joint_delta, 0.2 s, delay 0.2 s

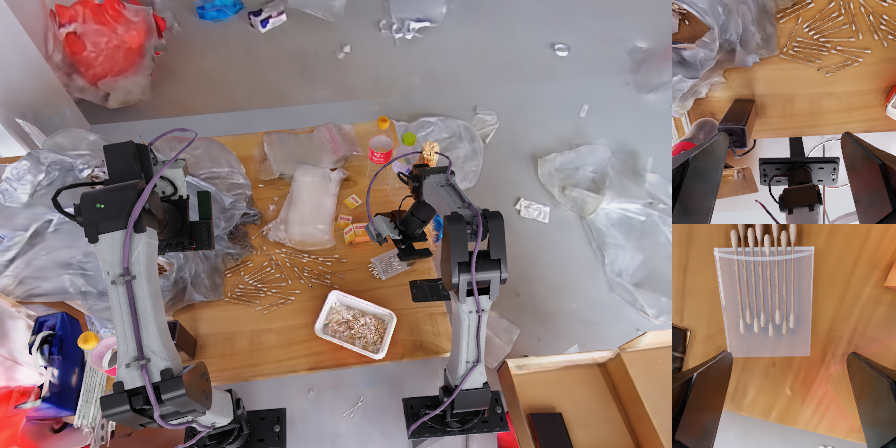R joints 2 125 97 -71 -27 -111, 391 -173 29, -15 45 -88, 94 35 2, 87. L joints 11 86 111 -88 6 9, 275 271 305, 46 -1 -89, 0 -100 1, 87. Camera -126 12 953, 55 -2 -84, -7 -100 -2

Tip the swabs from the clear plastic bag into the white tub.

R503509500484489494500
